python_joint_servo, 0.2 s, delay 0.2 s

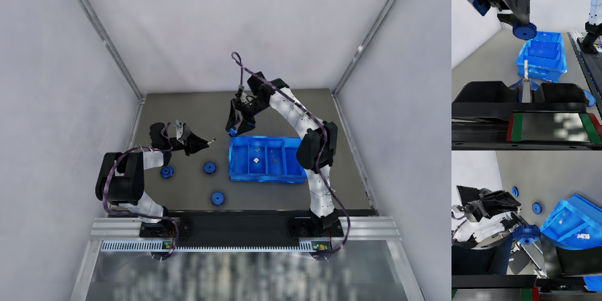R joints 26 127 124 -67 -44 25, 360 17 200, -10 75 -66, 13 -64 -75, 61. L joints -1 95 36 39 78 19, 327 138 142, 19 -98 -7, -98 -19 -1, 12. Camera -103 19 855, 48 4 -87, 0 -100 -4
right.servo_j([0.459, 2.211, 2.172, -1.177, -0.771, 0.432])
right.gripper.move(0.061)
left.servo_j([-0.012, 1.663, 0.635, 0.681, 1.362, 0.340])
left.gripper.move(0.012)

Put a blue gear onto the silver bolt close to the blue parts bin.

right.servo_j([0.505, 2.220, 2.116, -1.064, -0.842, 0.436])
right.gripper.move(0.021)
left.gripper.move(0.000)
